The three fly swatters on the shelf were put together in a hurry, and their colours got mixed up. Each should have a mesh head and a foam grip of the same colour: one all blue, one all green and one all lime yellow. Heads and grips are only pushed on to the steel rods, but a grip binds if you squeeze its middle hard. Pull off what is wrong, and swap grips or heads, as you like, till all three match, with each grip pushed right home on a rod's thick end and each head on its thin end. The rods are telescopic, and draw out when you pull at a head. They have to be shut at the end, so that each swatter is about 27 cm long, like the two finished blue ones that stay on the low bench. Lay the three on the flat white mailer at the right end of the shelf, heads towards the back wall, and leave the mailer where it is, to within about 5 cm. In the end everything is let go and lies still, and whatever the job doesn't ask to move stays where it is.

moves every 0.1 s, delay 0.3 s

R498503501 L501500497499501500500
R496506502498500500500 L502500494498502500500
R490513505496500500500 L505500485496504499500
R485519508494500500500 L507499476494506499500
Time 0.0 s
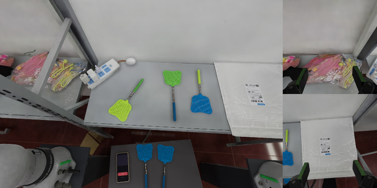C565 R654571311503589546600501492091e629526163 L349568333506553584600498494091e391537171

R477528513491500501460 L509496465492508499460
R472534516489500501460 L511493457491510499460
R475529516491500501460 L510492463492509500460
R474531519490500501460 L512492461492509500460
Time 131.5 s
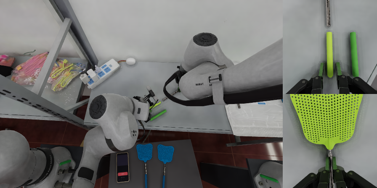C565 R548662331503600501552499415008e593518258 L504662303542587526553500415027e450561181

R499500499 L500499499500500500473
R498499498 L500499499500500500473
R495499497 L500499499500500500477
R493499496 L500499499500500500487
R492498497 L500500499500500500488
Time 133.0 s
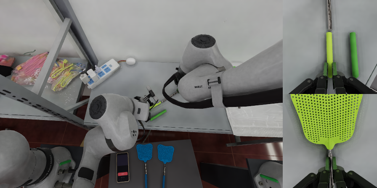C565 R547662329503600501553499415008e592518257 L504662303543587526552500415012e450561181

hold
hold
hold
hold
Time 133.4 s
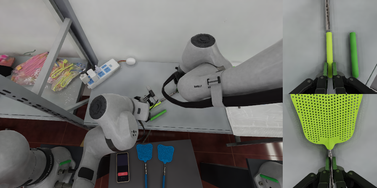C565 R546662330503600501552500415008e592518257 L504662303543587526552500415012e450561181

hold
R501500499
R501500498
R501500498
R501500498
R501500498
R501500498
R501500498
R501500498
hold
hold
hold
R502500500
R502500500
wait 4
R500499500
R499499499
R498499498
R496499497
R495499496
R494499495
R493499495
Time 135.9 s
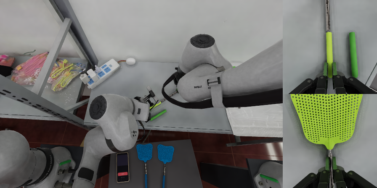C565 R546662329503600501552499415008e592518257 L504662303543587526552500415012e450561181

R493499495
R494499496
R495500496
R496500497
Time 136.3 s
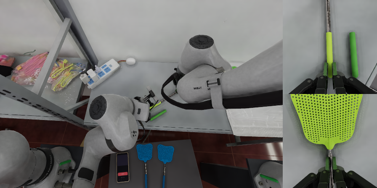C565 R545662328503600501552499415008e592518257 L504662303543587526552500415012e450561181

R496500498
R496500498
R496500498
R496500498
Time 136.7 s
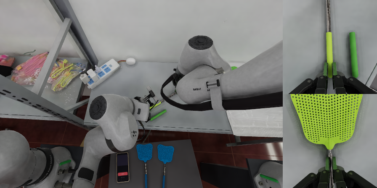C565 R544662328503600501552499415008e592518256 L504662303543587526552500415012e450561181

R496500498
R497500498
R497500499
R498500499
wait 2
R496498498 L500498501
R494496497 L500496501
R488493493500500501492 L500491501
R483489490499500502492 L500486502
R478487487 L500482502
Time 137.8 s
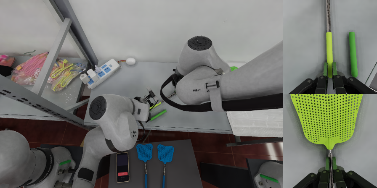C565 R543662327503600501552499415008e591518256 L504662302543587526552500415012e450561181

R475487485498500503492 L499481501
R474491484 L499483500
R473495483 L499485500
R471498481 L501486501
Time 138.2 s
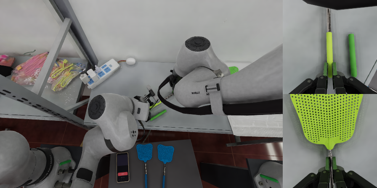C565 R539660325502600501552500415008e592517255 L504660303543586526552500415012e450560181

R466500478 L505486502
R465500478 L509485505
R464501478 L514485507
R466502479 L518484510
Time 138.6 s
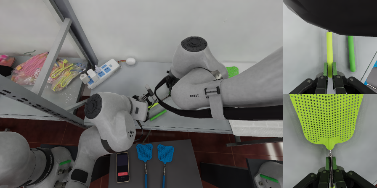C565 R534658322500600501552501414008e592516253 L502658302542587526552500415012e448557180

R467502480 L522484512
R467502480 L524483514501499497490
R466502480 L527482515502499497490
R465502479498498502492 L529481516502499496490
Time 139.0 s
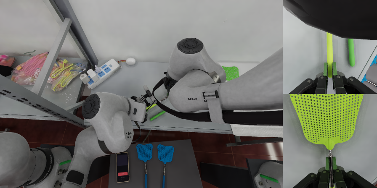C565 R532657320501600501551500414008e591516252 L499657300540588525552500414012e446555180

R463502478498498502492 L531481517502500496490
R461503476497498504492 L534480519503500494490
R458503474496498506492 L537479521505500492490
R455503472494498508492 L541477523506500489490
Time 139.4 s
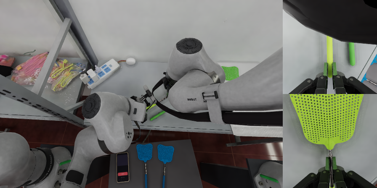C565 R532657320502600501551500414008e591516252 L499657300540589524552500415012e446555180

R452503470493498510492 L543476525507500488490
R453502472494498510492 L542477525507500489490
R459502477494498510491 L540479526508500489490
R463503481495498510491 L538480527509500490490
